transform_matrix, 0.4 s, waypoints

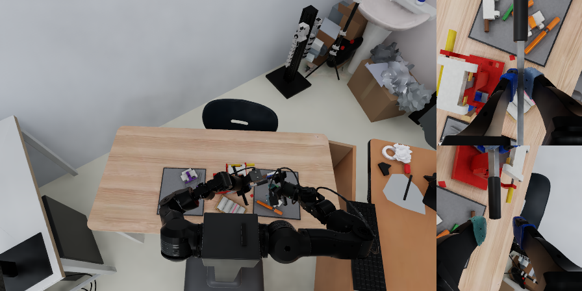R 262 -170 233, 55 56 -62, 61 25 76, 27. L 249 -83 211, 18 -53 -82, -95 -30 -2, 7. Camera -111 17 1246, 47 2 -88, 2 -100 -2
right matrix: -0.575 0.608 0.548 0.262 0.792 0.246 0.558 -0.170 0.204 0.755 -0.623 0.233; gripper: 0.027
left matrix: 0.235 -0.954 0.184 0.249 -0.791 -0.298 -0.535 -0.083 0.565 -0.020 -0.825 0.211; gripper: 0.007

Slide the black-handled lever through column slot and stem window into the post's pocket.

right matrix: -0.575 0.626 0.526 0.270 0.788 0.252 0.562 -0.157 0.219 0.738 -0.638 0.214
left matrix: 0.234 -0.954 0.185 0.250 -0.791 -0.298 -0.534 -0.083 0.565 -0.022 -0.825 0.211; gripper: 0.000
